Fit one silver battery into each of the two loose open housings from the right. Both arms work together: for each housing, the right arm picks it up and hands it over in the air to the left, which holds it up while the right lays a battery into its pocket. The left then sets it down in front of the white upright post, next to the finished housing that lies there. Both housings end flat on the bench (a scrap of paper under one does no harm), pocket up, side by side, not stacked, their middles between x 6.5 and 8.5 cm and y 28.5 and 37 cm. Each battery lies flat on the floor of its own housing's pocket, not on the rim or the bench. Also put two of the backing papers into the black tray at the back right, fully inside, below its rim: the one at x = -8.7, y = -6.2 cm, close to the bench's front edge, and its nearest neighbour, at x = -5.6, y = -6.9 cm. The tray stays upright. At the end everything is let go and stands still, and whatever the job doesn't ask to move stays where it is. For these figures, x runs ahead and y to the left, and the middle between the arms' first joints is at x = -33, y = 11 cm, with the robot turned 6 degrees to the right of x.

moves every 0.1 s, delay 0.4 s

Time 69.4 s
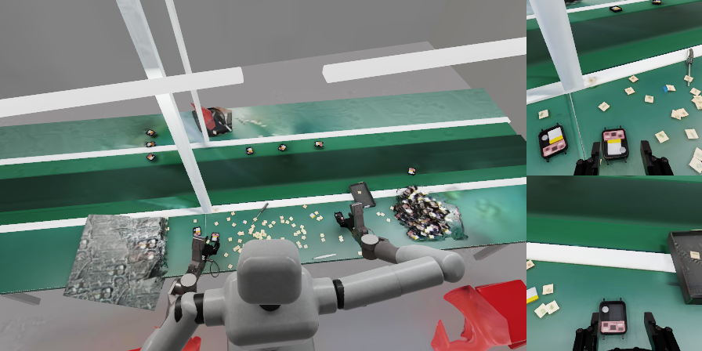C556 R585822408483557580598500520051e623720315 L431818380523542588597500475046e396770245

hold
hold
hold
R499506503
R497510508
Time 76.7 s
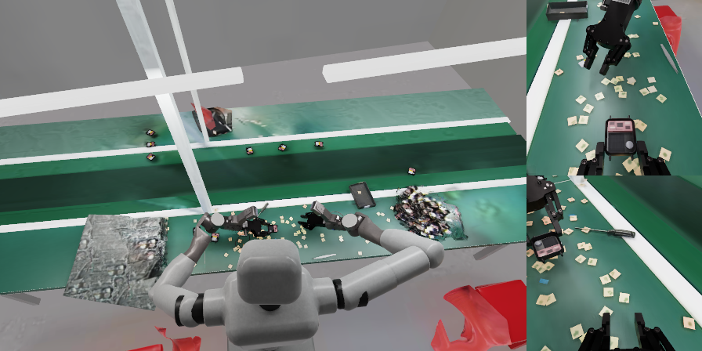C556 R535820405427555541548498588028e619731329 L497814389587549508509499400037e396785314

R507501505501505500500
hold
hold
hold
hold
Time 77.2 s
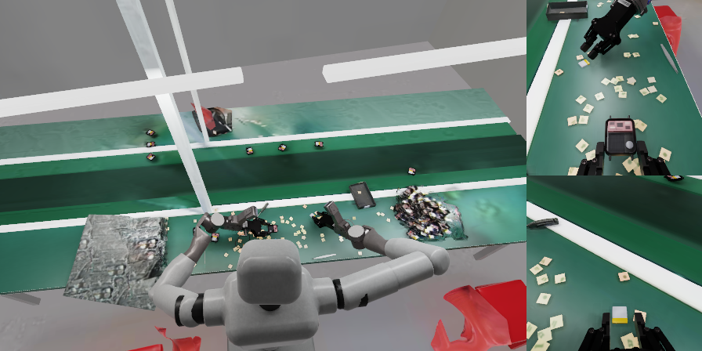C556 R552824412446553565577499564028e621731324 L497814389587549508509499400037e396785314

R496505503499500500495
R492508506499500500495
R492509506
R494508504e489494524
R497508502e489493522
R499508501
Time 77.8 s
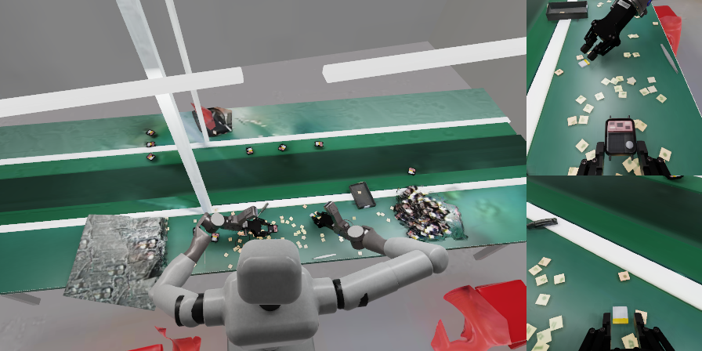C556 R551826413446554565577500563024e620731327 L497814389587549508509499400037e396785314

R500505501500500499487
R501504499500500499487
R501504497499499500491
R501502498500499500495
R501502499500500499495
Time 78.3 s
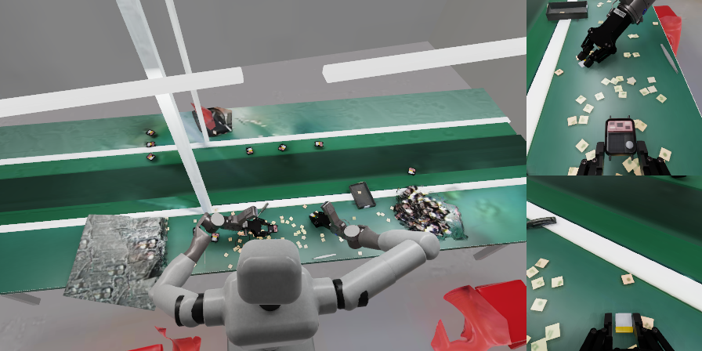C556 R549829415446553566577500564019e616730335 L497814389587549508509499400037e396785314

R501502499
R500502498499500500506
R500502498
R500502499
R500502499
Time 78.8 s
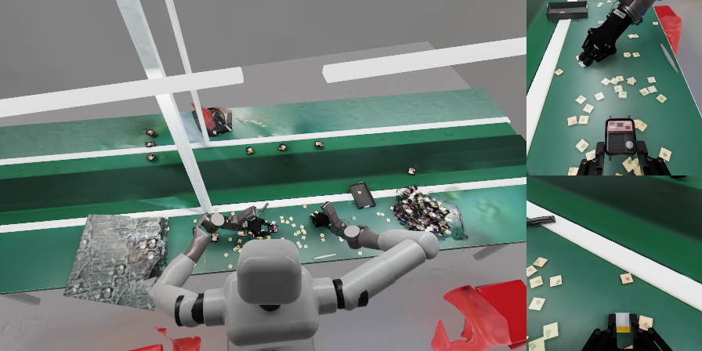C556 R549829414446553566577500564015e616730335 L497814389587549508509499400037e396785314

R500502498
R500502499
R500502499
R500502498
R499491497 L505499499500502500490
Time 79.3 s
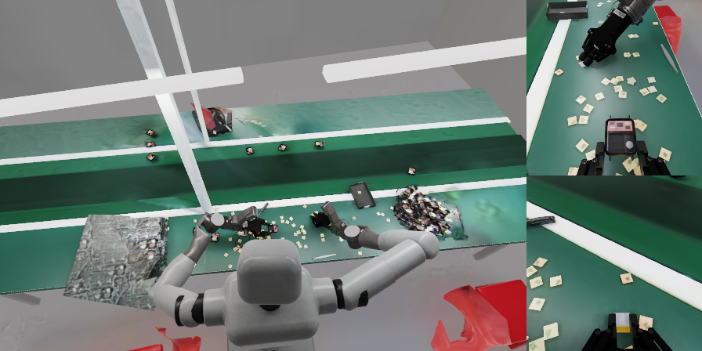C556 R549829414446553565577500564015e617730334 L497814389587549508509499400037e396785315

R498481496 L510499499500504500490
R484468483499490499500 L521498499500508500490
R469460471499481497500 L529498499500511500490
R461456465500477497500 L530497499501511500490
R458455462500475498500 L526497499501509500490
R459463467499477498500 L519498499500506500490
R460469475500479497500 L514499500500505500490e504491516
R462482485501479498500 L507500500e497490512
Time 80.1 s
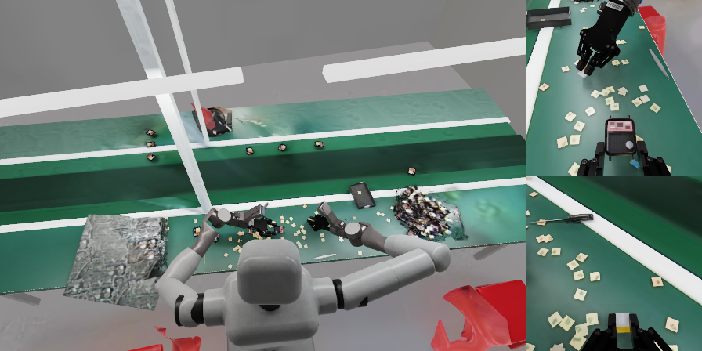C556 R539818401436560548560500580015e621726325 L507813388587549495495499400037e401785322

R464490492501480500500
R472500498501484499500 L498502501
R477502501501487500500e484500529
R487501502501493500500e493506514
R495500502 Le496496502
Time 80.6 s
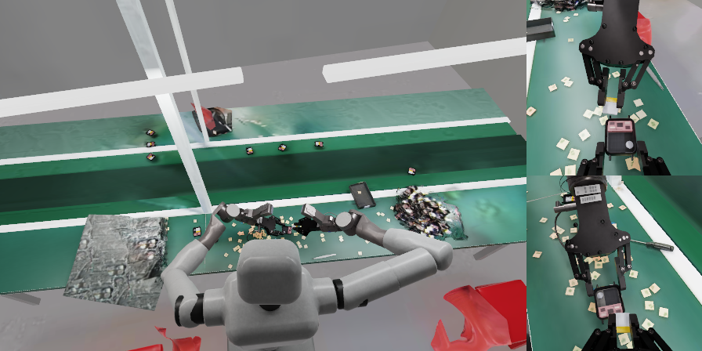C556 R520807388425563519526501597015e619721327 L513812388587549489488500401037e405783329

R498499501 Le496496502
R498498501
R498497502
R499498501
hold
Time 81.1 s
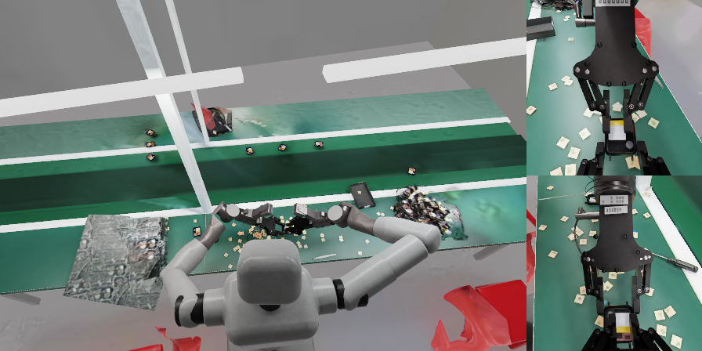C556 R515808388424564511515501599015e614720337 L513812388587549489488500401037e404782329

hold
hold
hold
R497501500500499500500
R495503500
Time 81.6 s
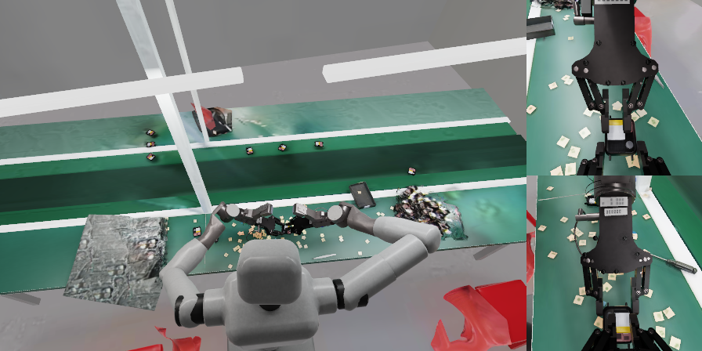C556 R514808389424564512515500599015e614720337 L513812388587549489488500401037e404782330

R496505501500498500500
R498506500e501511501
R500505500e503512498
R500505500
R501504501
R501502500
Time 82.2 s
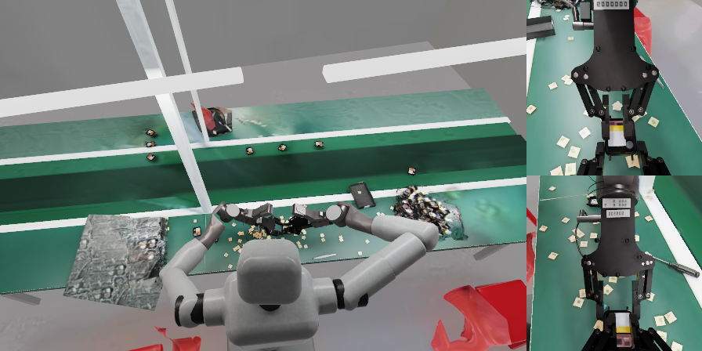C556 R513809389423563510512499599015e613720338 L513812388587549489488500401037e404782330

R500501500500500500514
R500500500500500500507
hold
hold
hold
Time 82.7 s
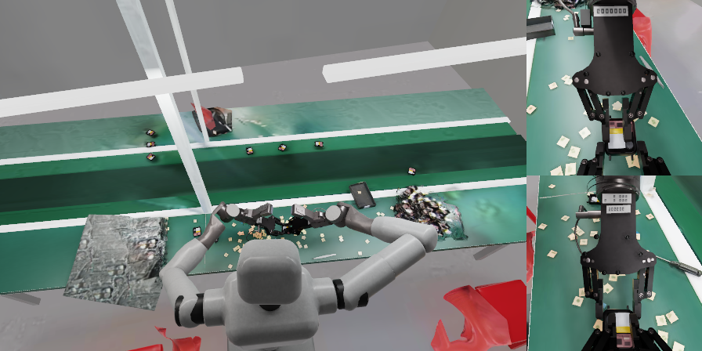C556 R513810389423563510513500599018e614722338 L513812388587549489488500401037e404782330

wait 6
R504498500
R507496500
R514491499 L491501499500496500490
R520489497 L483502498500492500490
R521495493500506501505 L465505494499484500490
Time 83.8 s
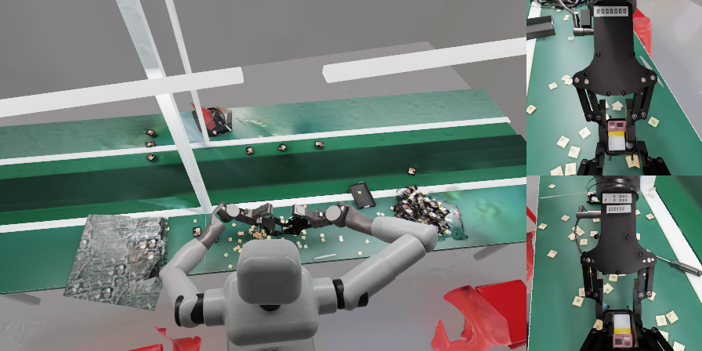C556 R513810389423563510512500599022e615723336 L513812388587549489488500401037e403782328

R518502488501511502505 L453505492499478500490
R513513479500516503500 L439509489499473500490
R509520476501519504500 L435509488499471500490
R507525472500519505500 L432511486499470501490
R506526471499519505500 L432510485499470501490
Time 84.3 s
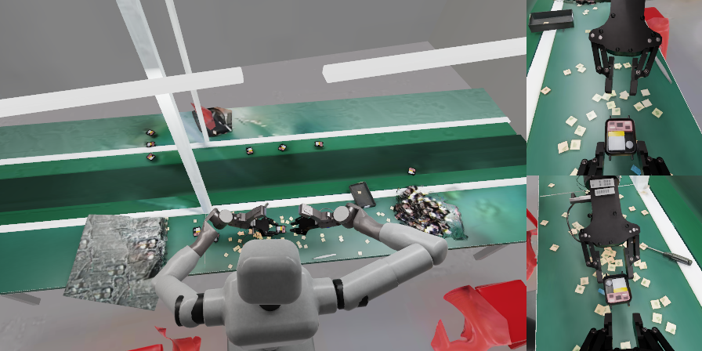C556 R521807387424563514517499598025e619725327 L503813388587549504505500400037e396781319

R506524473499517504500 L433510484498471500490
R505521474499515503500 L433511485498471500490e489467441
R504518479499512503500 L433512485499471501490e497470446
R502515481499509503500 L434512484498470500490
R502512485499506501500 L436512485498471500490
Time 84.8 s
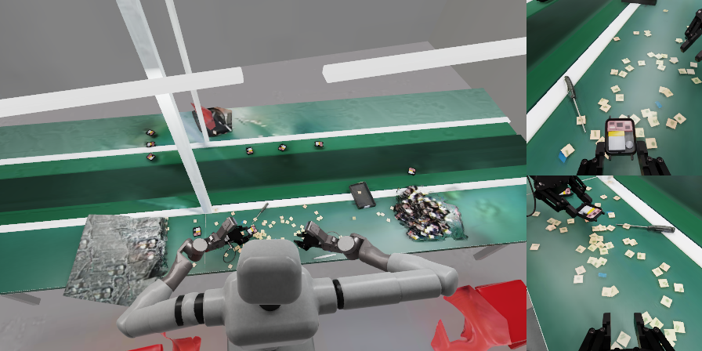C556 R526817377429558541548497588026e625733309 L469816387573548549556500417037e379772285

R500510488498504500500 L438511486498472500490
R499505493e496493521 L448509488498477500490
R499502495e497493518 L457507490499481500490e519504472
L470503494500486500490e516507480
R499498502 L479503496500490499490
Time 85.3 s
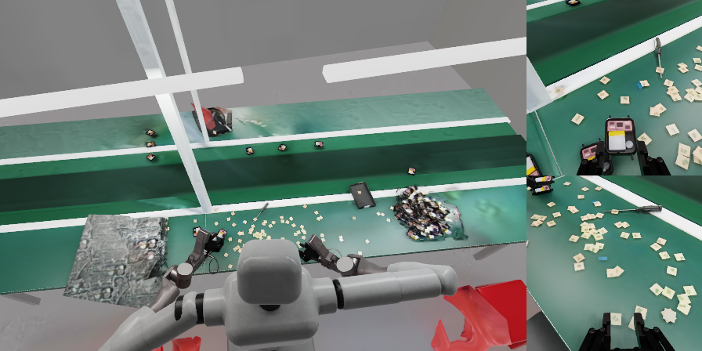C556 R528824370436555554564499577026e625734310 L435820383538548579590500457037e377760262

L491501498500495500490
L497501499
hold
hold
hold
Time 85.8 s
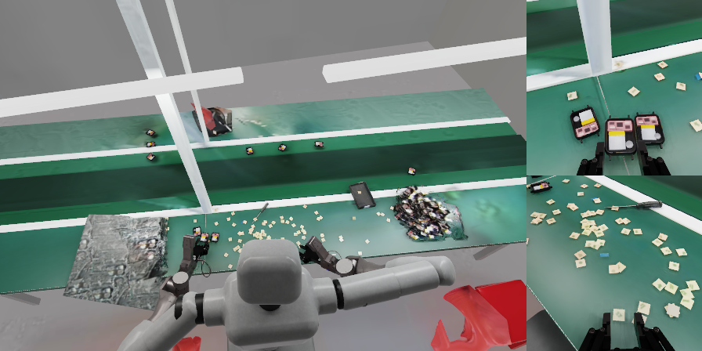C556 R528825369436555554564500577026e624731316 L417822380515549586599500483037e383760252

hold
R495504503 L500505500
R491507506 L500512500
R490511502 L500514500
R493511501e485501534 L500512500
R497510500e487501526 L500508500
R498510499 L500507500
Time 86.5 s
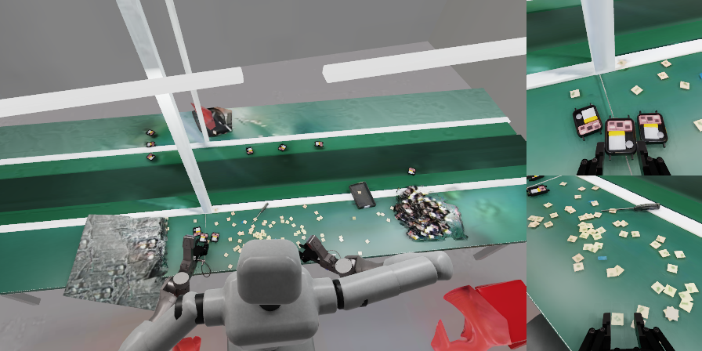C556 R526825371437555555565500576026e622731321 L418824380514549586599500484037e383761252

R501508498500500500483 L500504500500501499514
R501504499500500500483 L500502500500501499509
R501503499500500499488 L499501499500500500506
hold
R501502500
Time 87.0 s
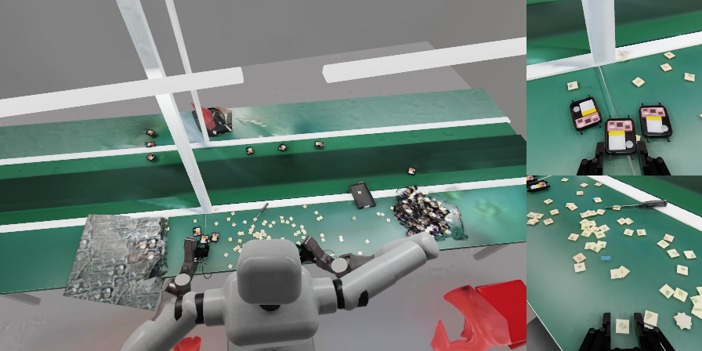C556 R524829371436555554565500576024e617731333 L418828380515549586599500483038e384763253

R501502499
R501502499500500500505
hold
R501502500
R501501500
